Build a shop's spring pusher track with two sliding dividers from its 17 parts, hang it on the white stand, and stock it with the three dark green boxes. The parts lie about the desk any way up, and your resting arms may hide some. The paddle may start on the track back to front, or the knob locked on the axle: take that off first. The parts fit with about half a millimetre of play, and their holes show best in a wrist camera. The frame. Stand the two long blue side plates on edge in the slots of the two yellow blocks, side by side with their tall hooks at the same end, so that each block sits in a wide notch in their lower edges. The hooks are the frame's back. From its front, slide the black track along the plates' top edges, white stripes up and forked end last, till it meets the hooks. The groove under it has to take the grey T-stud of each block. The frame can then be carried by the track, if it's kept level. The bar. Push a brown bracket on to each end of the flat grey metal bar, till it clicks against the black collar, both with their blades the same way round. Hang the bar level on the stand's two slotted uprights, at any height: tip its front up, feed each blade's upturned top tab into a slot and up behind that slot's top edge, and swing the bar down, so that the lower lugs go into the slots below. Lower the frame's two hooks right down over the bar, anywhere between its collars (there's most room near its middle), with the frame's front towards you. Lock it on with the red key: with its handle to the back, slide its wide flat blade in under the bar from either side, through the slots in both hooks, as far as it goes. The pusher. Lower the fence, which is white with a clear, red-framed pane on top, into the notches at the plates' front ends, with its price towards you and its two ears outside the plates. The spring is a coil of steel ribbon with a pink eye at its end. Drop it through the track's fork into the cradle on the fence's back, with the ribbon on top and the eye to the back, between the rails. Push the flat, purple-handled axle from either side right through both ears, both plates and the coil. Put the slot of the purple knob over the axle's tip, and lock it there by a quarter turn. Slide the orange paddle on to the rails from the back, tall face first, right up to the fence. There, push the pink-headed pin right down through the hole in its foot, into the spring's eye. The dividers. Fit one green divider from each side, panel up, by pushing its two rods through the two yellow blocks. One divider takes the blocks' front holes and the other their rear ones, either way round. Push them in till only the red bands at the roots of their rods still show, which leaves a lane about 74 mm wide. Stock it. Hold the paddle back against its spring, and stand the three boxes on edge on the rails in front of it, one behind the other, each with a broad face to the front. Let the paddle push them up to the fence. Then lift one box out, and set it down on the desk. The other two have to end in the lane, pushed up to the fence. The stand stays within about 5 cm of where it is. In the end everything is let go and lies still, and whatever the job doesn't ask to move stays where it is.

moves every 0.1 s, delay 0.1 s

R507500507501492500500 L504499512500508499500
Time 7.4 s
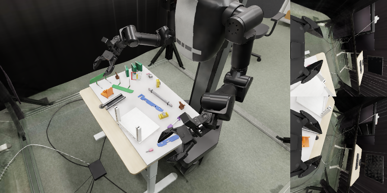C544 R423692495444557440425495566092e539654559 L517694355421556475469500595092e620656437

R514500514501485499500 L508499523500515498500
R514502524503484498500 L511499526499517498500
R515502523503483499500e486483543 L511499527499518498500e536487479
R514501522502483499500e486481541 L512500527499518498500e534485476
R516505524503483498500 L513501526498518497500
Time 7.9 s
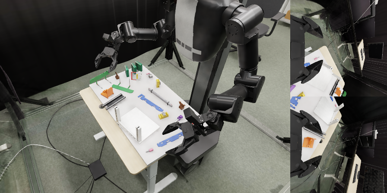C544 R431691502466558426408496539092e535649573 L521692368418558499499501600092e631652431

R516503522503483499500 L511501529500518497500
R515502522503483499500 L511500528500518497500
R514502522503483498500 L511500526499518498500
R514502522502483498500 L512501527499518498500
R514501521502483499500 L512502527500518497500
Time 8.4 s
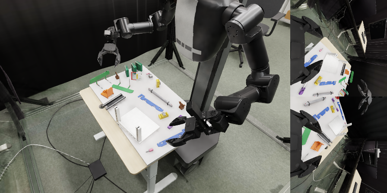C544 R440691512493562422400497507092e527641584 L526692383425561525532502595092e639646423

R514501521503483499500 L512501527500518497500
R514501520505483500500 L513501525498518496500
R514502520506484500500 L514502524497517495500
R514502520508485501500 L515502520494515492500
R513502521511486503500 L516501518492514491500
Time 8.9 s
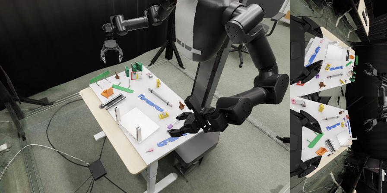C544 R447691522516568429403498476092e520634590 L533692395441569542559501581092e643640415

R513503520513487504500 L516500515491513490500
R514503519514489505500 L518502512490511489500
R513503518515490506500e499476520 L517502509489509489500
R511503517515492506500e498475520 L517502508488508489500
R511504517516493506500 L517502507488508489500
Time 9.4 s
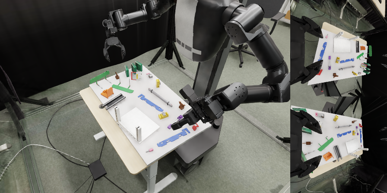C544 R452692531520584449409497459092e518626596 L541693399461584537572502569092e645634407

R511504516516493507500 L516502506488508489500
R506501509509496505500 L509501504493505494500
R505501507507497504500 L507500504494504495500
R505502511510497504500 L510501502492504493500
R506500509509496504500e498487507 L509500504493505493500
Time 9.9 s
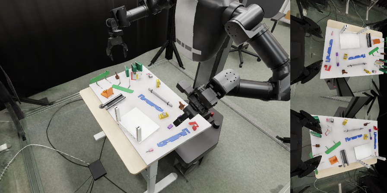C544 R456694537514594470413498451092e519620601 L548694400478594525578502562092e644628399

R504500505505497502500e498489506 L505501504496503496500
R503501506505498502500 L504501502496502497500
R503502507506498503500 L507501502495502495500
R504502506507497503500 L507500502495503495500
R504501506507497504500 L507500503495504495500
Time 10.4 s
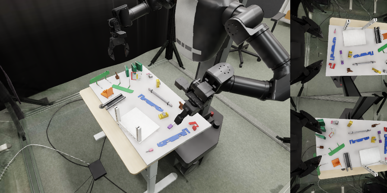C544 R457694541509598483416499446092e518616604 L552695401489598515581500558092e641625394

R505501505506497503500 L506501502496503496500
R504501503503499501500 L502501503498502498500
Le498496496
hold
hold
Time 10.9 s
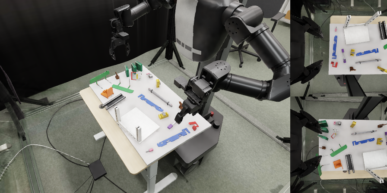C544 R458694542507599488417499444092e519614604 L553695402493599512583499556092e639624392

hold
hold
R514506497500493503500
R527511494500487507500
R525510495500491504500
R525509496500491505500
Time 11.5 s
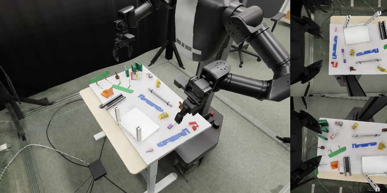C544 R464697541502599489423495436092e523614606 L553695402493599512583500556092e639624392

R527511493500487508500
R527510495500490504500
R526510495500490504500
R529511493500487508500
R527510495500491504500
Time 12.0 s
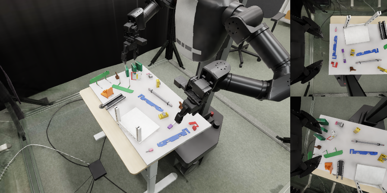C544 R477702537489599489441485421092e533612609 L553695402493599512583500556092e639624392

R529511495501491503500
R529512493502487508500
R529510494501490504500
R529510494501490503465
R529512493502487507465
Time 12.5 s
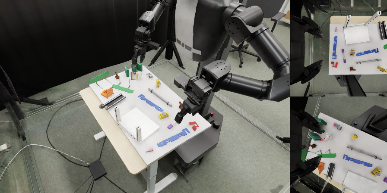C544 R487706535482598489456482412090e539609611 L553695402493599512583500556092e639624392

R529511494501490504471
R530510494502491504475
R531511493503488507486
R529510493502491503491
R528511494502491503500
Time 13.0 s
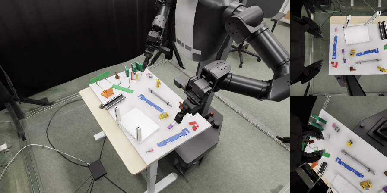C544 R502712532473596489477483404046e545609611 L553695402493599512583500556092e639624392

R529512493503488507500
R528511495503491504500
R528511494503491504500
R529512493505488507500
R528512494504491503500
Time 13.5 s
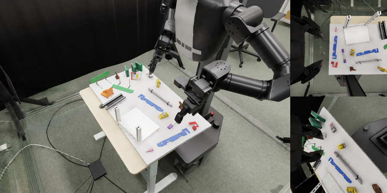C544 R514716529462592489499488401046e552612609 L553695402493599512583500556092e639624392

R525510494503492503500
R522510494504491506500
R528512495504491504500
R516507497502495502500
R512505497501496502500
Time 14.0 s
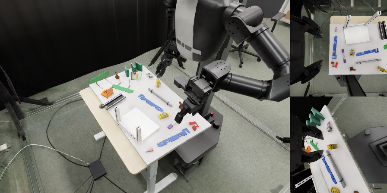C544 R524721527457589489513494401046e558616606 L553695402493599512583500556092e639624392

R511505496502495503500
R514506497502496502500
R511505498502496502500
R509505498501497501500
R508504498501497501500
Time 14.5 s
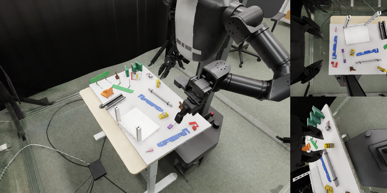C544 R529722526453587488520498402046e561617605 L553695402493599512583500556092e639624392

R507504498501497502500
R508504498501497501500
R506503498501498501500
R503502499
R502502500
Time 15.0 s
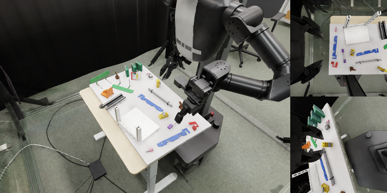C544 R532724525451586488524500403046e563618604 L553695402493599512583500556092e639624392

hold
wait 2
R497508499
R493516498
R490517498
R490515499
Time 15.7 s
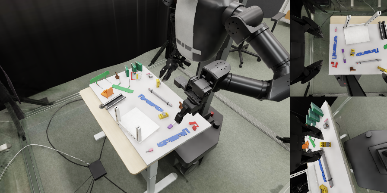C544 R530728525451587488524500403046e563621602 L553695402493599512583500556092e639624392

R491513499
R492512499
R492512498
R492512499
R494507500500500500460
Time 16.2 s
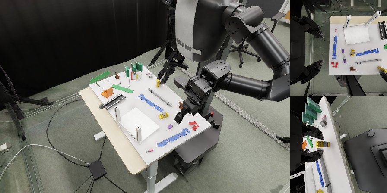C544 R527734524451586488524500403046e562625600 L553695402493599512583500556092e639624392

R497502500500500500460
R499501500500500500464
R499501500501500500473
R499501500501500500473
R500501500500500500473
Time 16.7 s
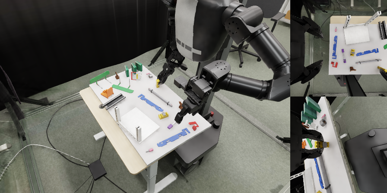C544 R526735524451586488524500403028e562625600 L553695402493599512583500556092e639624392

R500494501
R500488501
R500480501
R500475501
R500483500
